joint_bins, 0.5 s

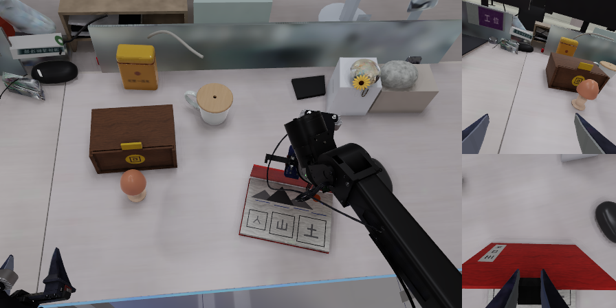R joints 23 95 87 -55 18 32, 396 -209 174, 51 -14 -85, -26 -97 0, 22. L joints 9 1 0 -5 6 -14, 243 310 129, 99 0 -14, 3 -97 24, 88. Camera 30 15 865, 49 -9 -86, -7 -100 7

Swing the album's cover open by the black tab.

111 164 173 124 120 113 56 128 128 128 128 128 128 255
